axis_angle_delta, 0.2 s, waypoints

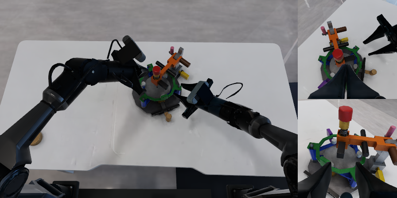R 342 -91 142, 57 70 -43, 80 -58 11, 34. L 347 32 257, 40 -59 -70, -83 -56 0, 0. Camera 2 1 852, 40 2 -92, 2 -100 -1

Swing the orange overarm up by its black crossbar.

right position: 2.2 -1.6 -0.6; rotation: 0.18 -0.98 -0.04 11.1; gripper: 3.5
left position: -4.2 3.8 -0.6; rotation: -0.02 -0.22 0.97 11.6
